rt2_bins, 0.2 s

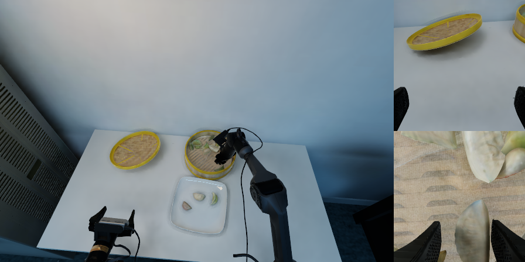R 490 -123 41, 13 10 -99, 69 -72 2, 48. L 174 287 146, 94 -3 -34, -5 -100 -6, 99. Camera -56 12 934, 63 0 -78, 5 -100 3

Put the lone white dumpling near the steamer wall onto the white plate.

0 128 128 128 128 129 129 144 128 128 128 128 128 128 0
